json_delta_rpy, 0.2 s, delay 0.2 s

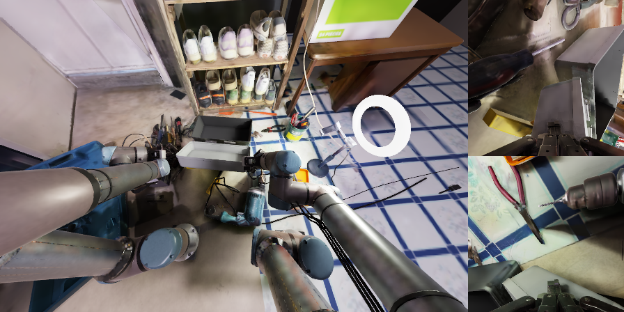R 391 -63 132, 42 33 -85, -86 44 -26, 0. L 426 331 121, 39 -68 -62, 60 -32 73, 0. Camera 77 -3 770, 47 5 -88, 5 -100 -3

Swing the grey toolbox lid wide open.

{"right": {"position": {"x": 0.1, "y": 0.7, "z": -1.2}}, "left": {"position": {"x": 0.1, "y": 0.1, "z": -0.7}}}
